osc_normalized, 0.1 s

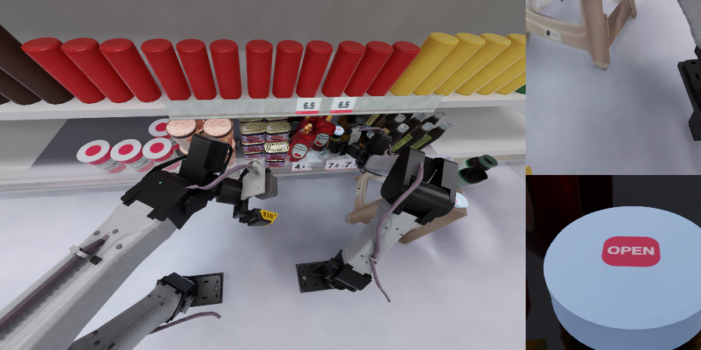R 535 -402 52, 89 35 -30, 36 -93 -2, 61. L 198 -37 222, -10 -90 -43, -99 10 1, 70. Camera 77 11 572, 48 -8 -87, -9 -100 4

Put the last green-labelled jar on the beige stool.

[0.014, 0.008, -0.007, 0.000, 0.000, 0.000, -0.31, 0.000, 0.000, 0.000, 0.000, 0.000, 0.000, -0.48]
